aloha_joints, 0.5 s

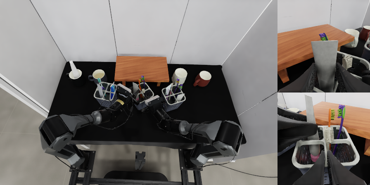R joints 54 86 -30 47 -39 -31, 294 -54 142, 84 43 -33, 46 -89 0, 3. L joints -49 91 -41 -26 -33 18, 340 14 160, 80 -54 -28, -55 -84 3, 34. Camera -95 10 883, 50 -2 -87, -1 -100 2
[-0.850, 1.595, -0.716, -0.454, -0.580, 0.315, 0.34, 0.950, 1.494, -0.522, 0.813, -0.684, -0.534, 0.03]

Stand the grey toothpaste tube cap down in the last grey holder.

[-0.843, 1.634, -0.688, -0.405, -0.655, 0.269, 0.00, 0.949, 1.499, -0.525, 0.835, -0.664, -0.551, 0.03]
